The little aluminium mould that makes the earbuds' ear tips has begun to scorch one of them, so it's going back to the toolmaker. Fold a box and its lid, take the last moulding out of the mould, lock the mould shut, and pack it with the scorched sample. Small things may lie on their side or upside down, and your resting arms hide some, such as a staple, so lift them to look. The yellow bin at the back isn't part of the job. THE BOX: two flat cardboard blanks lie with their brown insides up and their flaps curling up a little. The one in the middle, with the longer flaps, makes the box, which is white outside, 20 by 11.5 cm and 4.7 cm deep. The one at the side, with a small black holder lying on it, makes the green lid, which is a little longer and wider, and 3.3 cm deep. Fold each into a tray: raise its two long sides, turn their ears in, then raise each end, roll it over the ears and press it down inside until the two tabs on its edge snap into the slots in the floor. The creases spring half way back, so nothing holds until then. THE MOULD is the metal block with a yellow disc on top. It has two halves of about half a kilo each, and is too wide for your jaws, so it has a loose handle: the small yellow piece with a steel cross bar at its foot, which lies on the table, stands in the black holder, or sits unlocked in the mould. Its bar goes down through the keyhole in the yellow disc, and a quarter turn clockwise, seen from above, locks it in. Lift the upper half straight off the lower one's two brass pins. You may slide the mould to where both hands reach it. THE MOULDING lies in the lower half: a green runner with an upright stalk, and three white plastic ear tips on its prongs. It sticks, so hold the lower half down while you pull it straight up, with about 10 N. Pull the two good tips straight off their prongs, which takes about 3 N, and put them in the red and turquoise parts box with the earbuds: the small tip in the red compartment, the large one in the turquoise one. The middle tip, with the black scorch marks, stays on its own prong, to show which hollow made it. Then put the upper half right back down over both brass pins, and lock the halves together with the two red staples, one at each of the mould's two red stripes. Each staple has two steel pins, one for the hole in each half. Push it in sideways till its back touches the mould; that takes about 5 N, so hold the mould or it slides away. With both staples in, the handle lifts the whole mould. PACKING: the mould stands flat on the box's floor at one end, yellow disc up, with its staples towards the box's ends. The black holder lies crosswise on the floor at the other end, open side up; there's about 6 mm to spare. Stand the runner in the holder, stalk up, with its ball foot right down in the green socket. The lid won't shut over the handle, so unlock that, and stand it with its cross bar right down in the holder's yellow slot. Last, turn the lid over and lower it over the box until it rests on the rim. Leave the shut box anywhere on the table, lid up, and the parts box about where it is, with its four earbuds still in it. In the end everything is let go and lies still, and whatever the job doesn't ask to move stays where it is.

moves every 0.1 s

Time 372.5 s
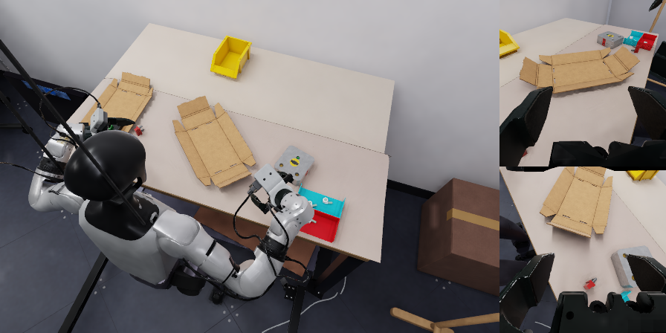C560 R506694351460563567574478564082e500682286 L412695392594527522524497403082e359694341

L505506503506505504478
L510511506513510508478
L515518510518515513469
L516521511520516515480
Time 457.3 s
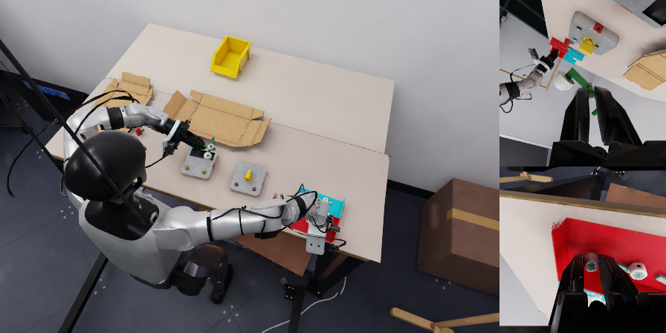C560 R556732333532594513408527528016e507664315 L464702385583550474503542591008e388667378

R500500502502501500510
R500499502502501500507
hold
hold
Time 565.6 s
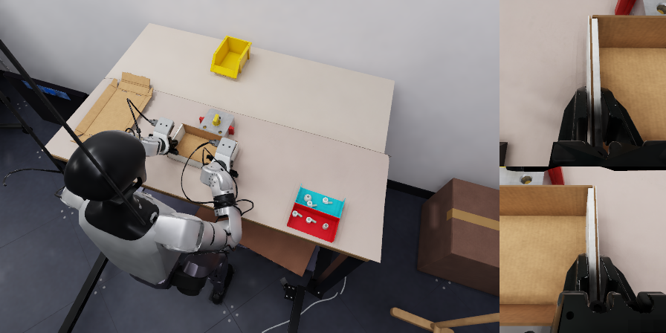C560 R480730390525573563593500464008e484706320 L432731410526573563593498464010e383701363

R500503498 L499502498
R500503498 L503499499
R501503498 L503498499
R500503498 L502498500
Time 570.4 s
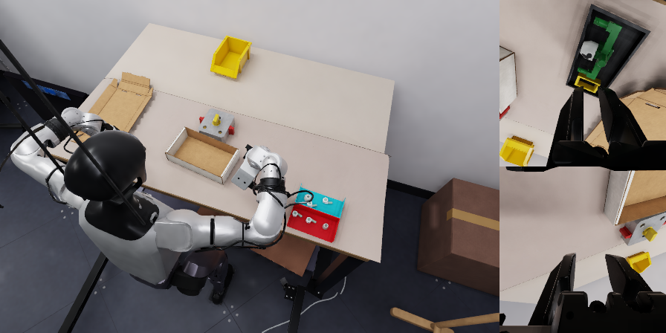C560 R503704377498582557414469540033e507669312 L393723397519597515402519507015e360666357

R512491500507470468500 L477502499509526518500
R510490500507469467500 L477501499509526518500
R510492500504481477500 L482500499506517513500
R508492501503492488500 L488499501503507507500
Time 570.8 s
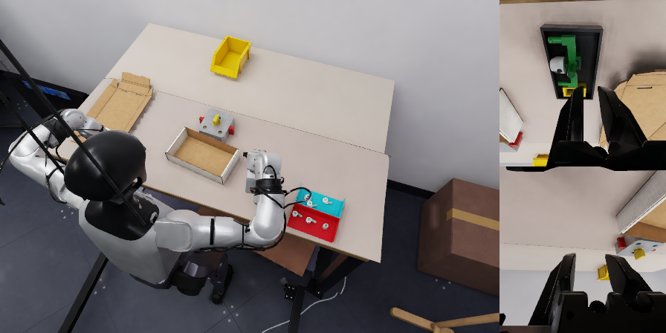C560 R505703377503578562401496510033e507669312 L388723396508598519406501535015e360665356

R504493502502499496500 L494499502
R502493503503500498500 L494499502
R502494502 L495499502
R503494503 L496499502
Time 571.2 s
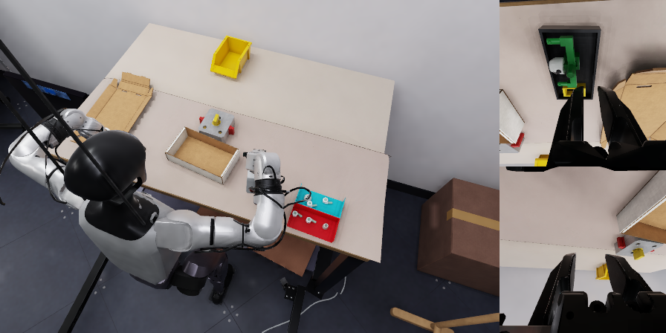C560 R505702377504578563400498509033e507669312 L388723396508598519407500536015e360665356

R503495502 L496500501
R502497501 L497500500
R501498501 L498500501
hold
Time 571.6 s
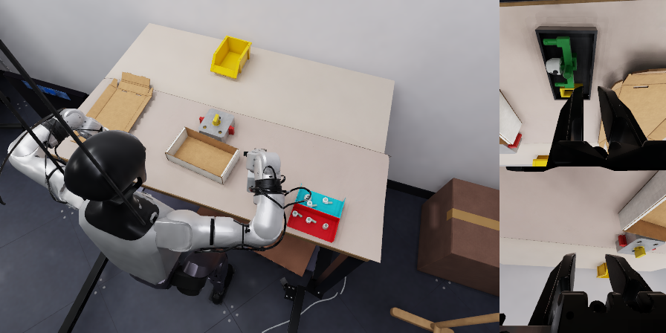C560 R506701377505577564400498509033e507668312 L387723396507598520406499535015e360665356

hold
hold
hold
L500508503
L500514505
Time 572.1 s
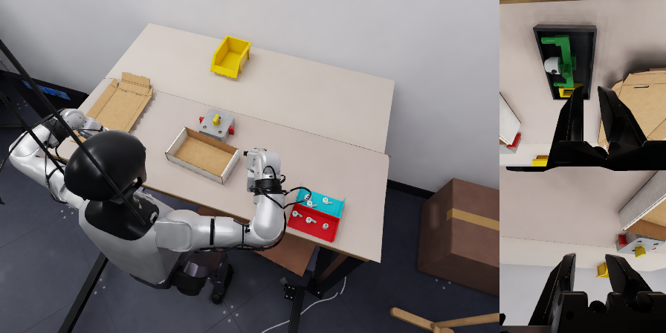C560 R506701377505577564400498509033e507668312 L387724397507598520406500535015e360666357

L499517506500501500500
L497514505
L497510504
L498508502
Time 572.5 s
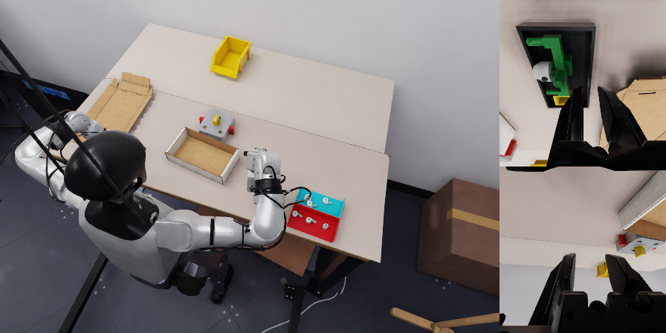C560 R506701377505577564400498509033e507668312 L387729398507598520406500535015e360670358

L500508501
L500509500
L500510499
L499510500
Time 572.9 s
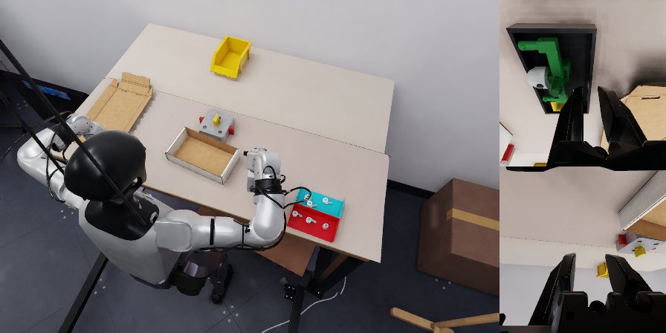C560 R506701377505577564400498509033e507668312 L387732399507598520406500535015e361672358

L500508500
L499505499500500501484
L499502499500500501484
L499501499499500500495
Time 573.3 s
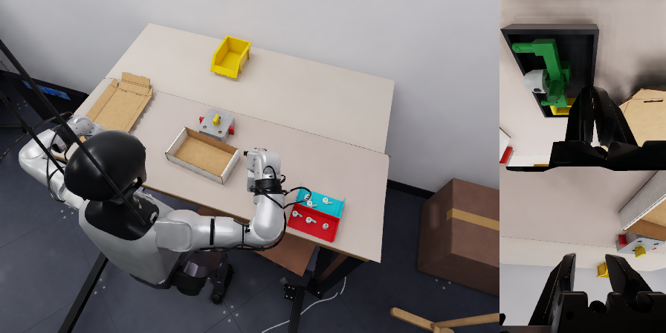C560 R506701377505577564400498509033e507668312 L387733399507598520406499535003e361673358

L499502499
L500502498
L500501498
L500501498
L499501499
L499501499
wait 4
L501487499498501495497
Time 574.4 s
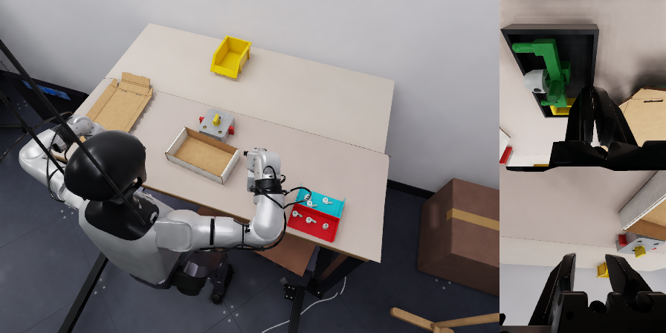C560 R506701377505577564400498509033e507668312 L387733399508598519406500535003e361672358

L501473499495501489497
L506461500495500486497
L512456504496499485497
L524465500497500490497
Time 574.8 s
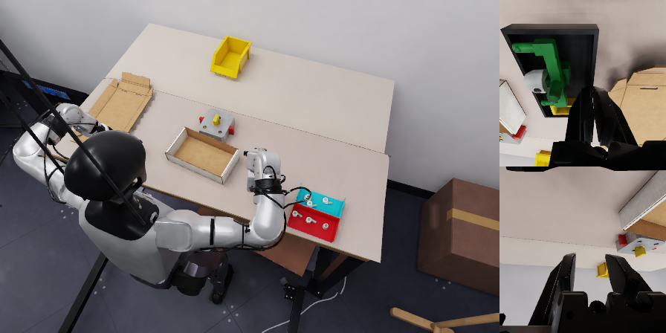C560 R506701377505577564400498509033e507668312 L388722399519597514407513536003e361667358

L534472498499500493497
L534481495499500496497
L537487494499499497497
L541490495
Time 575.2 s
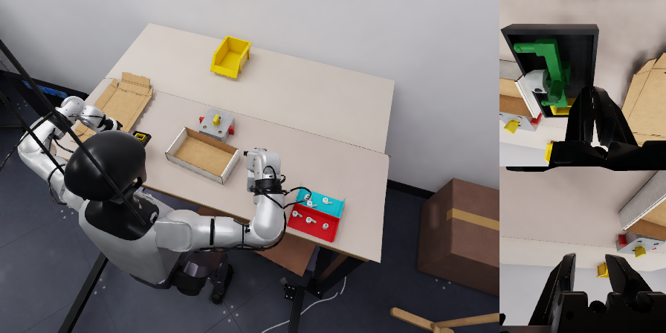C560 R506701377505577564400498509033e507668312 L399716398522597514408516535003e363667362

L540492495499499497497
L539494495
L539494496
L538493496
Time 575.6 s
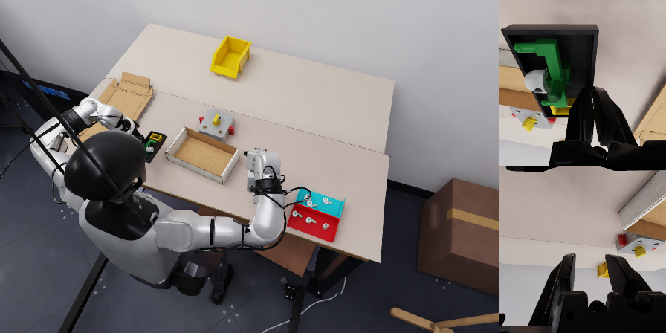C560 R506701377505577564400498509033e507668312 L413714397523597513408517536003e368669367

L538493496
L540494497499499499497
L538494497
L536494498
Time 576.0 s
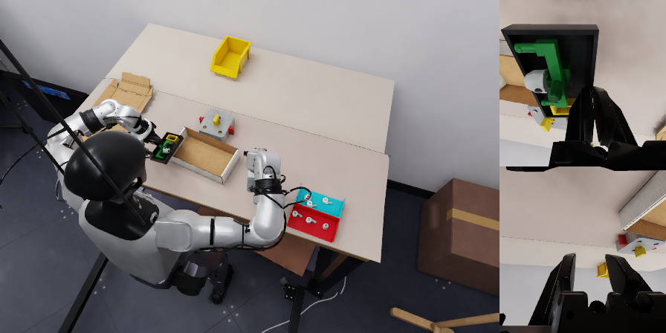C560 R506701377505577564400498509033e507668312 L426714395523597512408517536003e376672372

L538494498
L538494498499498497497
L537495498499498498497
L539494499
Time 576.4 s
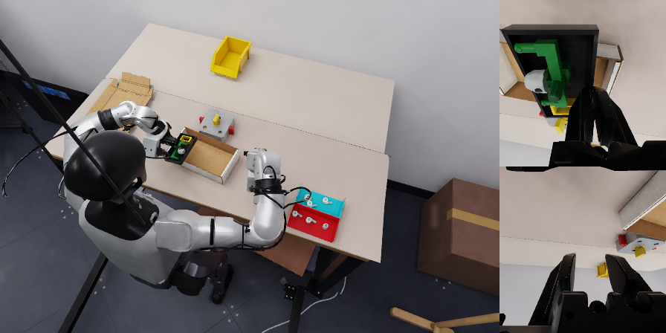C560 R506701377505577564400498509033e507668312 L438713394523597511408518535003e385674376

L539494498
L535496501502498500497e531491507
L532498502503498502497e531488505
L531499501503498503497
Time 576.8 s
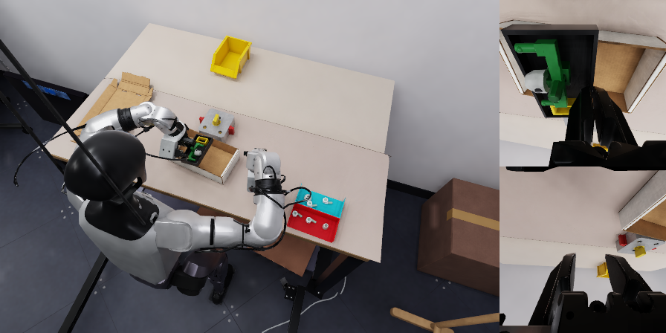C560 R506701377505577564400498509033e507668312 L449713393522597511408516536003e395673379

L523500500502498502497
L518500502503498503497
L516499503504499504497
L516498503504500505497e522488498
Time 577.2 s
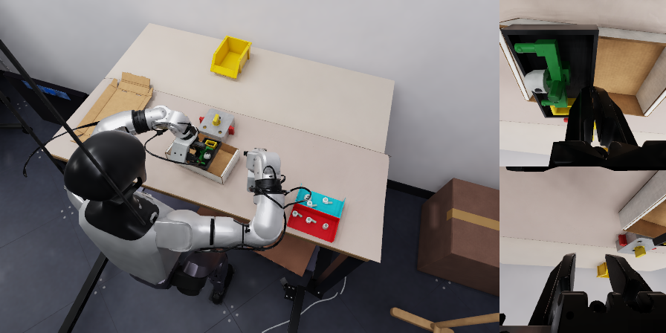C560 R506701377505577564400498509033e507668312 L457716392515598513407509535003e405672379

L512497504504499504497e518486498
L510498503503499503497
L510500499501499502497
L512498499502500502497
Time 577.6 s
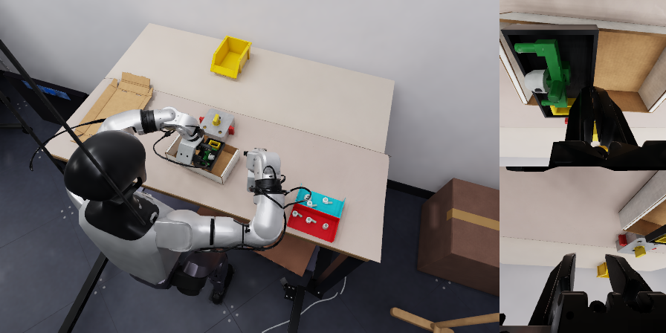C560 R506701377505577564400498509033e507668312 L459717393509598516407502535003e410670378

L512497500502500502497
L509495501
L506494502e506490499
L504493502e502490500
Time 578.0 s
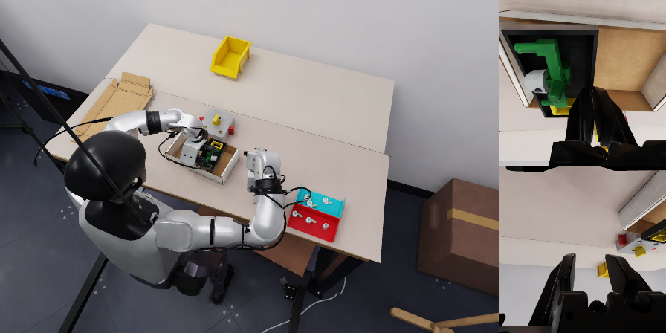C560 R506701377505577564400498509033e507668312 L460718393506598517407499536003e413669377

L504494500
L504494500
L505493501
L505494500
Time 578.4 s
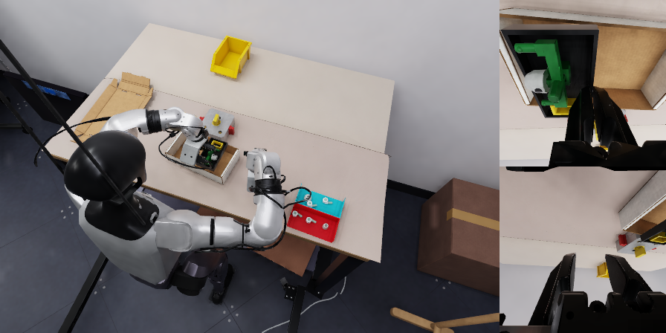C560 R506701377505577564400498509033e507668312 L461717393506598518406500535003e413668377

L503496500
L502498500
hold
hold
